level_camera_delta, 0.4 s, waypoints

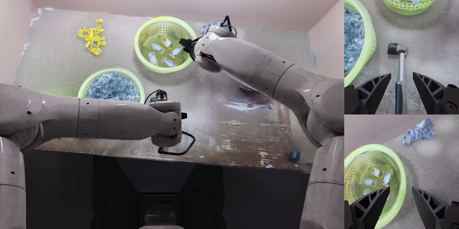R 113 761 440, -7 88 48, 90 27 -36, 43. L 2 797 225, -3 94 34, 100 0 8, 52. Camera 869, 4 96 27, 100 -4 0

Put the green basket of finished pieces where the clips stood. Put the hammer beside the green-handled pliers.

R502522512500500499501 L502525504500501500501
